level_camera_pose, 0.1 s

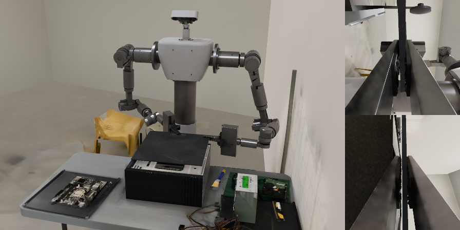R 32 771 1797, 40 1 -92, -1 -100 -1, 4. L 183 770 1755, -94 0 33, -1 -100 -1, 4. Camera 943, 0 34 94, 100 0 0
R508693699540501408499400499004 L546693689406500533499400499004

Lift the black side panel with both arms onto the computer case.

R511695695540500408500400499000 L548695685406499533501400499000
